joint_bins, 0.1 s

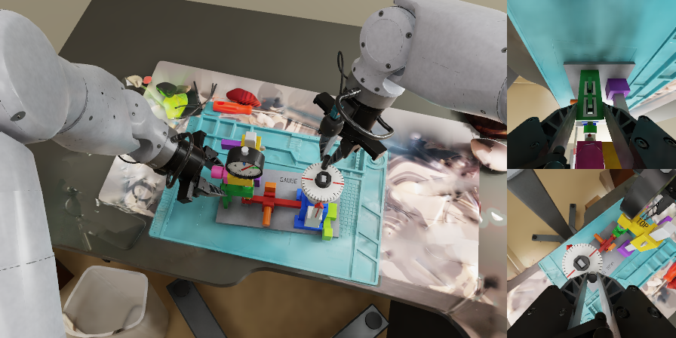R joints 25 -82 -56 -65 63 -23 67, 448 -33 183, -24 25 -94, 69 72 1, 12. L joints -26 -71 92 -88 85 36 36, 416 145 90, 2 -64 -77, 100 3 0, 36. Camera 83 40 790, 47 7 -88, 16 -99 0

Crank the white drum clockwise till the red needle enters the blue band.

128 129 128 127 127 127 128 0 128 128 128 128 128 128 128 0
